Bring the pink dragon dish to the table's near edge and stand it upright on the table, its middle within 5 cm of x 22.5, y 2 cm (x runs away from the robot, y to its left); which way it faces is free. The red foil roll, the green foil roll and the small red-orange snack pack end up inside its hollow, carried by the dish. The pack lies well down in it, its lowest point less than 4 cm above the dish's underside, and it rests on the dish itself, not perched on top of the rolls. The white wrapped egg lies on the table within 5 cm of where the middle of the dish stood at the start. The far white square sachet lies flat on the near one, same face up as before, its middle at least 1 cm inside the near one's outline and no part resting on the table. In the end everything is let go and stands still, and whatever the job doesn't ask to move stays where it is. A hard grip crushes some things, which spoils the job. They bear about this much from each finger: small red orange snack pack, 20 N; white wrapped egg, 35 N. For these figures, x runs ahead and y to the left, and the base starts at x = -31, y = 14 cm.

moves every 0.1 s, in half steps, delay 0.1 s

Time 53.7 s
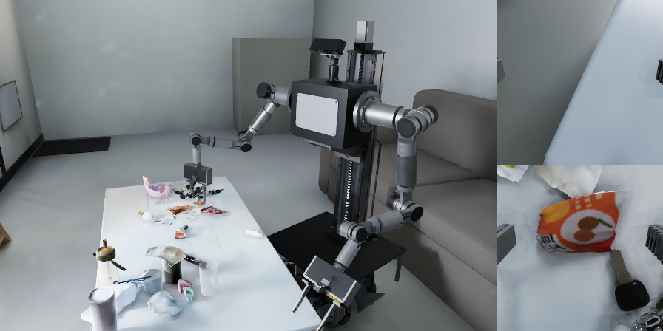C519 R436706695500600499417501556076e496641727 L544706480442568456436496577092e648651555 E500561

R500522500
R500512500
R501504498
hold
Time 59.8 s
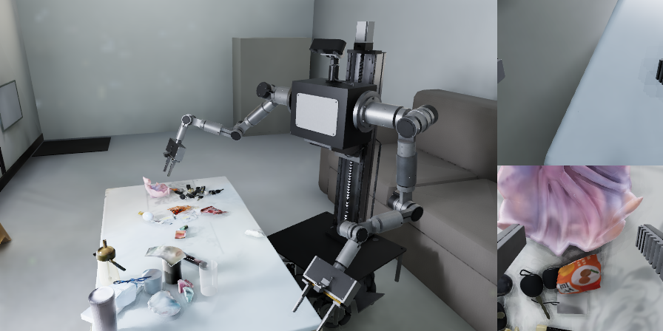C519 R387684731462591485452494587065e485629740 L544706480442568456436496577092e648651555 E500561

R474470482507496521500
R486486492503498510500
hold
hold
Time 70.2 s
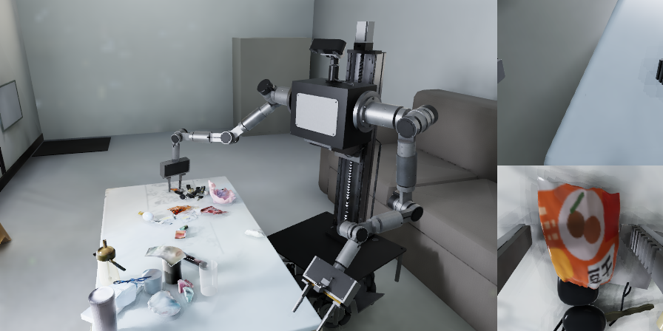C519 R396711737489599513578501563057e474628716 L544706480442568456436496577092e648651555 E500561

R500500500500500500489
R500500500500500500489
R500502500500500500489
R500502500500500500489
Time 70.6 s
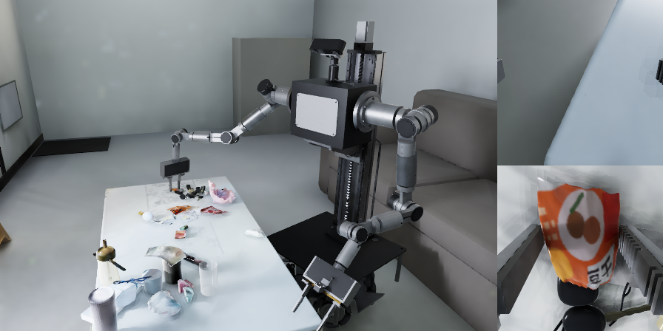C519 R396711737489599513578501563043e474628716 L544706480442568456436496577092e648651555 E500561

R500500500500500500491
R500502500500500500492
R500502500500500500495
R500500500500500500505
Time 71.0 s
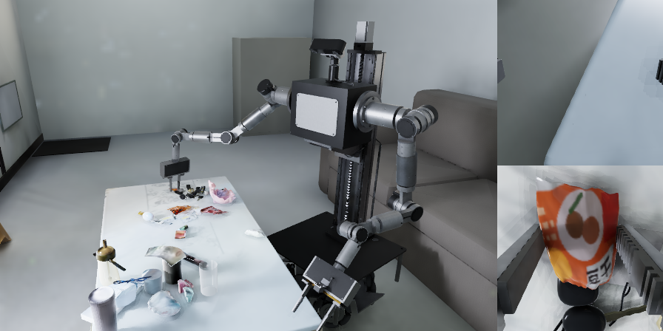C519 R396711737489599513578501563041e474628716 L544706480442568456436496577092e648651555 E500561

R501484498
R504468498
R525438494500498500500
R544414489500494500500
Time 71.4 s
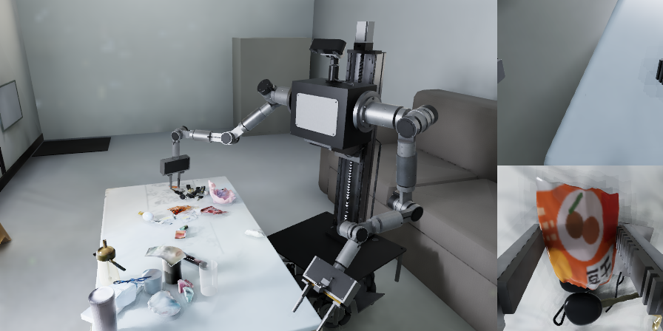C519 R397705737489599513578501562041e476630716 L544706480442568456436496577092e648651555 E500561

R576438484500466503500
R602466481502438507500
R623488477503432505500
R633494478503432505500
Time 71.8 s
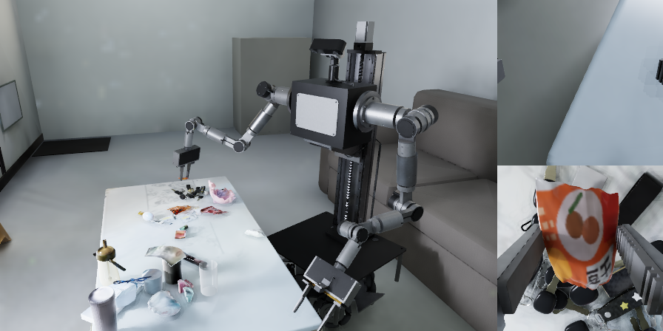C519 R414693733481598509554502584041e493640718 L545706480442568456436496577092e648651555 E500561

R637498479502430507500
R637498479502430507500
R634498476503432505500
R631500474502432504500
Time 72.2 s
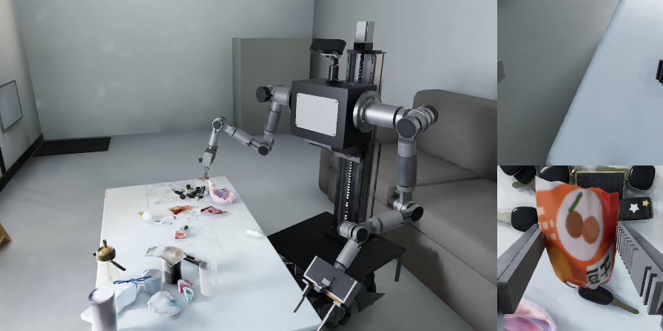C519 R443691728473596499503502600041e525646729 L545706480442568456436496577092e648651555 E500561

R619502454502448504500
R604504437502466501500
R582506419500482500500
R564508413
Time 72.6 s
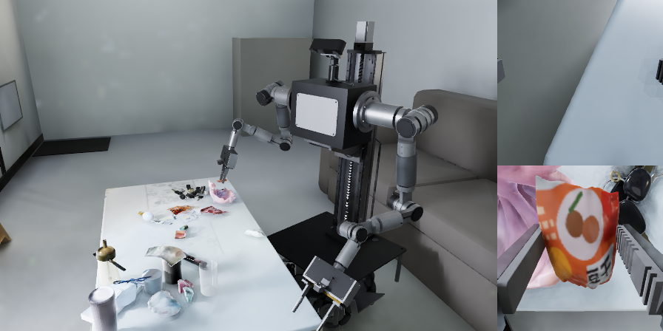C519 R466691717472596491469500595041e551641733 L544706480442568456436496577092e647651555 E500561

R543506432
R525504456
R510504480
R502502497
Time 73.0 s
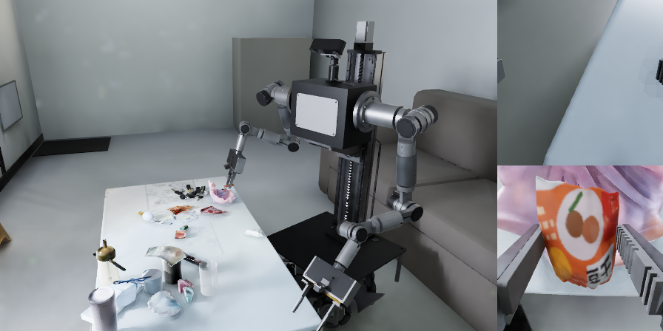C519 R474692705473596491468500595041e560640726 L544706480442568456436496577092e647651555 E500561

hold
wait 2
R497512498
R492524497
R488540496
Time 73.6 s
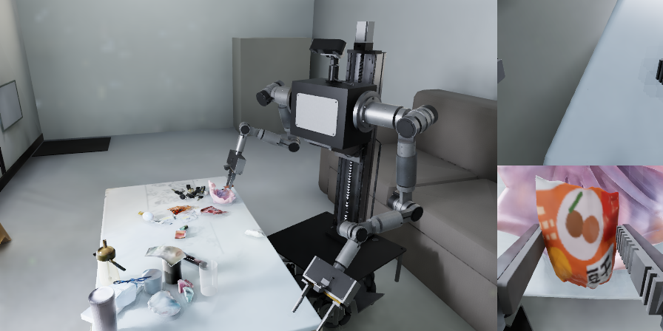C519 R474694704472596491468500595041e560640726 L544706480442568456436496577092e647651555 E500561

R485552496500502500500
R487548497
R488540496
R490532497
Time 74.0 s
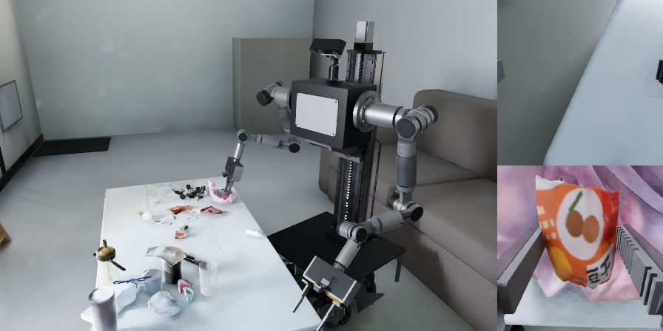C519 R471703704472596491469500595041e560641724 L544706480442568456436496577092e647651555 E500561

R492528497
R497514498500500500514
R500504500500500500512
R500502500500500500506
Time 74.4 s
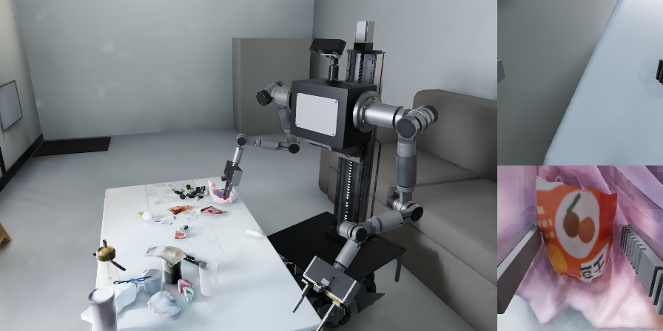C519 R470708703472596491469500595050e560641723 L544706480442568456436496577092e647651555 E500561

hold
hold
hold
R504486501
R508472503
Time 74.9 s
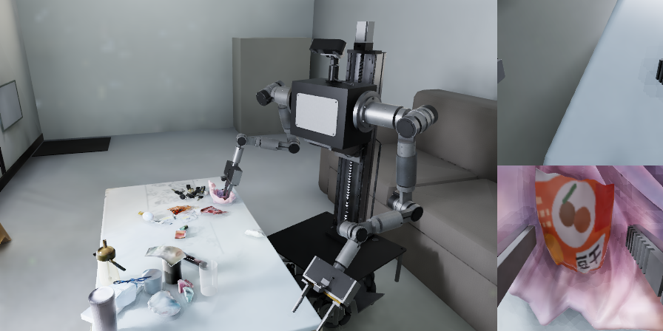C519 R470707703472596491469500595053e560641723 L544706480442568456436496577092e647651555 E500561

R515444504
R523418503
R502434456
R481458411
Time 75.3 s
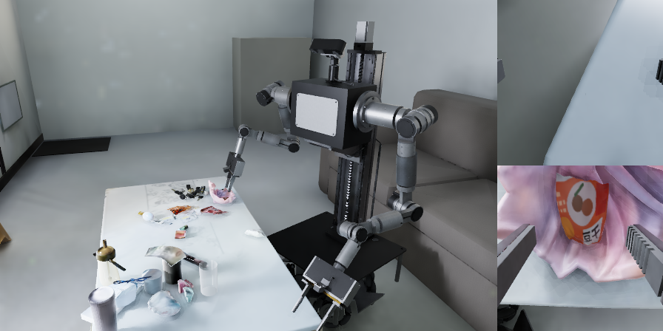C519 R473695703472596490469501595053e560641725 L544706480442568456436496577092e647651555 E500561

R448474401496506502533
R426490406495512503533
R405496423491518505522
R389498441488526509509
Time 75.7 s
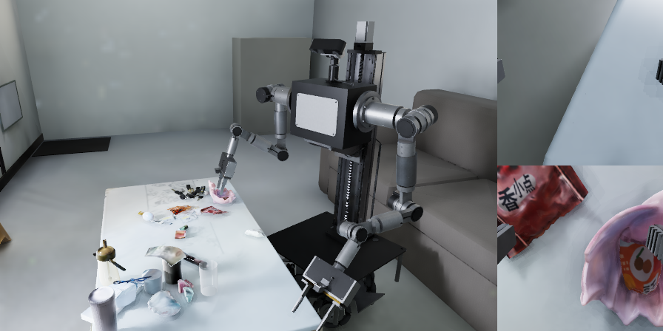C519 R464690684471595490474502596077e544648711 L544706480442568456436496577092e647651555 E500561

R386498448487530510500
R386498448487528507500
R386498451487528507500
R386498451485528509500
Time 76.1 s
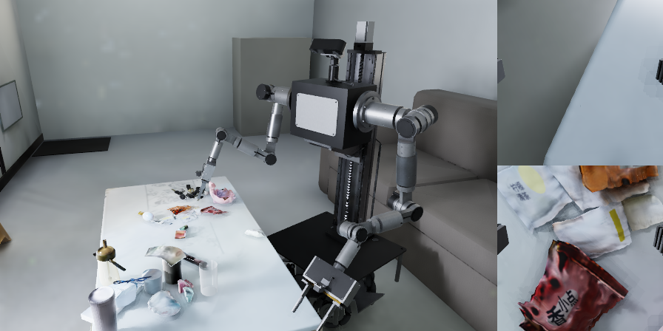C519 R437689671463592488497511599085e525649695 L544706480442568456436496577092e647651555 E500561

R386498451487528507500
R384498450487528507500
R386498451487528507500
R384498450487528507500
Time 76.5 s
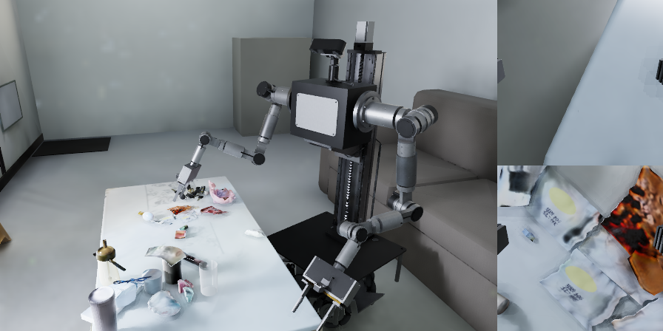C519 R412689660455589488517522596085e511645684 L544706480442568456436496577092e647651555 E500561

R395502455488524509500
R407506460489522507500
R438514472495512503500
R470518484
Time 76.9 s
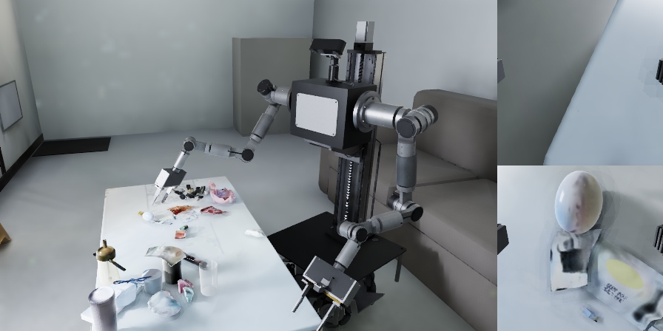C519 R393691651450586489532530590085e499638676 L544706480442568456436496577092e647651555 E500561

R488514496
R497504500
hold
hold
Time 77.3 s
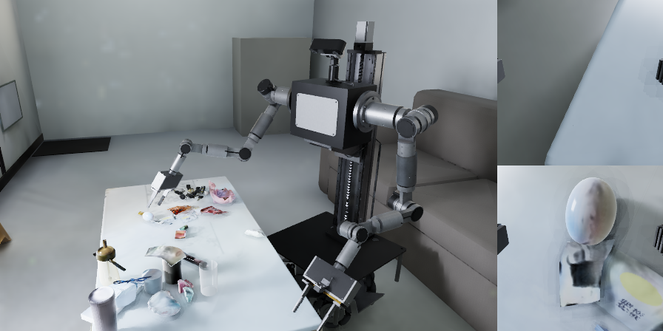C519 R389693649449585489532531589085e495636676 L544706480442568456436496577092e648651555 E500561

hold
R492510501501500498493
R485520503502498497493
R471538508505494497486
R456552511508492496486
R466552504507496498491
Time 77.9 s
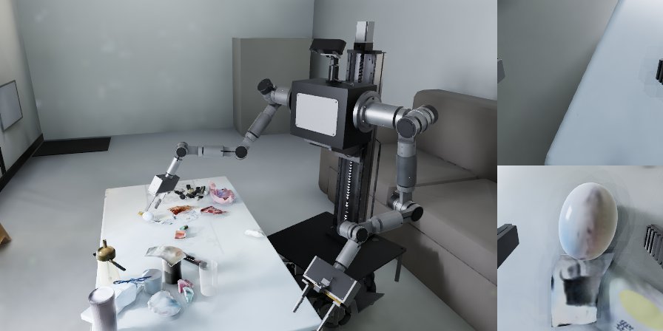C519 R384699649451587490531528591071e490634677 L544706480442568456436496577092e648651555 E500561

R480548497
R489536494
R498526493
R498512499500498500493
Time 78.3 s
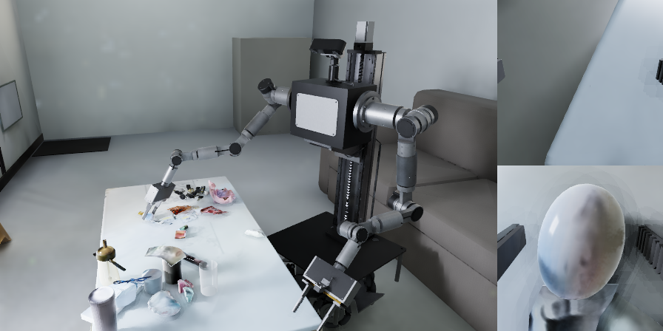C519 R380708649452587491529525592065e484631679 L544706480442568456436496577092e648651555 E500561

R500504500500498500493
R499502502500500500486
R500500500500500500486
R500500500500500500486
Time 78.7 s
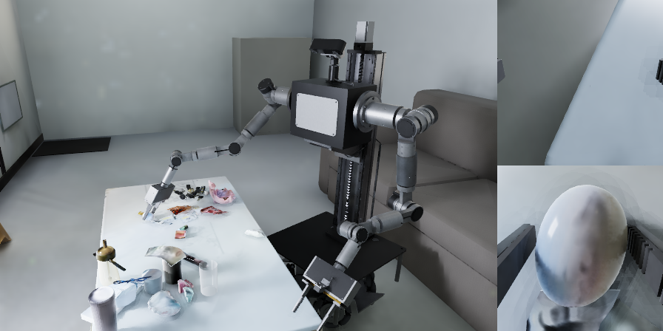C519 R380709649452587491529525592050e484631679 L544706480442568456436496577092e648651555 E500561

R500502500500500500486
R500502500500500500486
R500500500500500500493
R500500500500500500493
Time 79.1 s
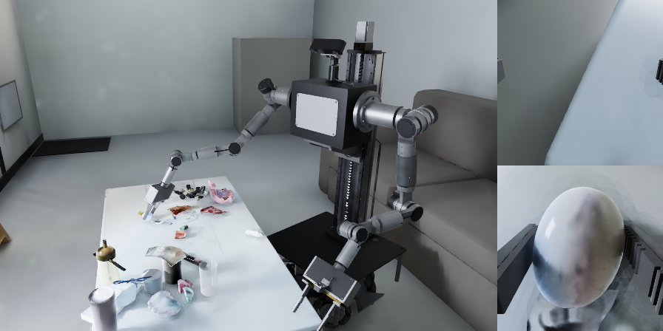C519 R380709649452587491529525592047e484631679 L544706480442568456436496577092e648651555 E500561

R500488500500500500493
R500472500
R499448517500502500490
R497428536500504500490
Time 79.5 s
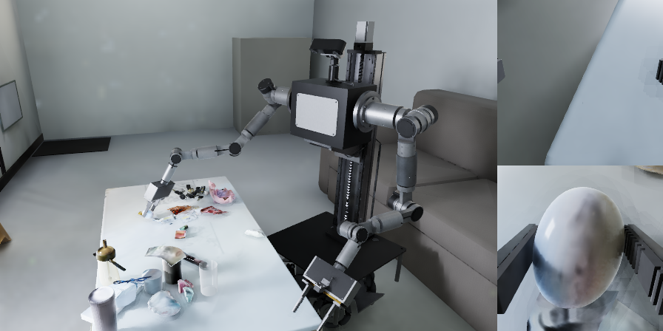C519 R380704650452587491530525592047e484631679 L544706480442568456436496577092e648651555 E500561

R496454576500514500490
R492478611500524500490
R491494623501526498490
R490500625500524500490
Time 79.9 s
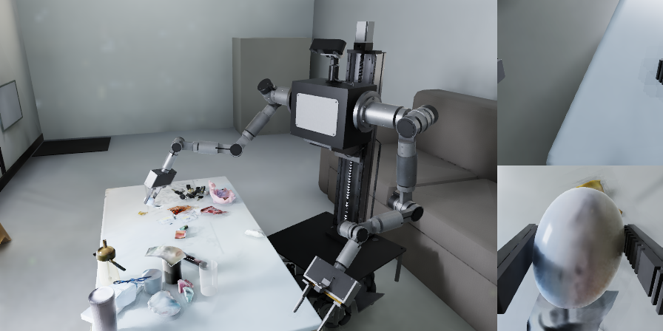C519 R378695667451587497540525588047e485634683 L545706480442568456436496577092e648651555 E500561

R489500624500524500490
R490502625500524500490
R490500625502524501490
R490500625500524500490
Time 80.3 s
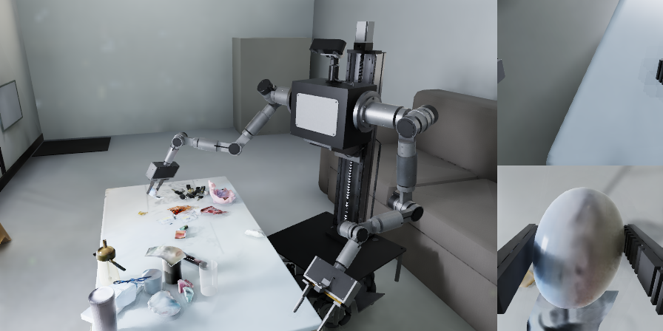C519 R376695691452587505554525580047e484635691 L545706480442568456436496577092e648651555 E500561

R492500626500524500490
R490500625500524500490
R493522596500518500490
R494542569502512501490
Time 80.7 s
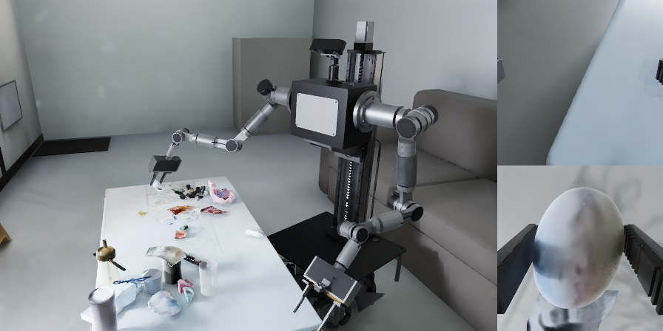C519 R374696721453587515569525568047e480634702 L545706480442568456436496577092e648651555 E500561

R500552533
R501556506
R502542501
R499524502
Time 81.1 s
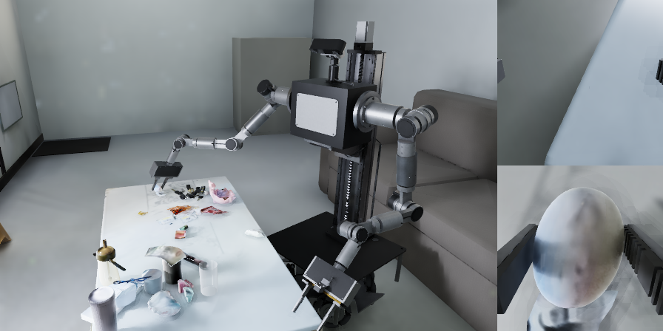C519 R374707727454587516571525566047e480634707 L544706480442568456436496577092e648651555 E500561

R499512502
hold
hold
hold
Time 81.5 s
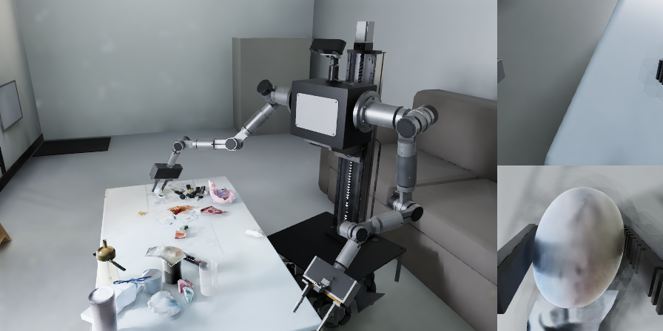C519 R373709727454587517571525566047e480634708 L544706480442568456436496577092e648651555 E500561

R500502500498500499516
R500502500498500499516
R502500501500500500509
hold
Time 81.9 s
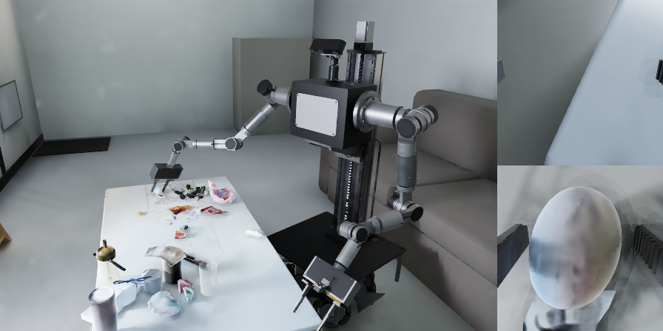C519 R374709727454587517572525565061e479634708 L544706480442568456436496577092e648651555 E500561

hold
hold
R508488496
R515474494
